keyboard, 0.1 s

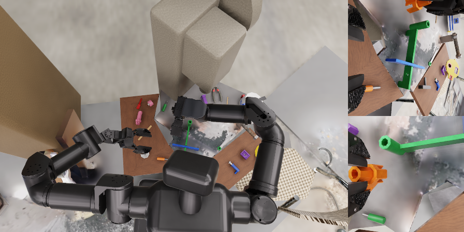R 55 1202 429, 6 97 24, -97 0 24, 24. L -112 1216 272, 82 57 2, 3 -1 -100, 55. Camera 1302, 1 95 32, 100 -1 0

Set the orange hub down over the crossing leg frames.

R> a8 r4 s8 q7 x24
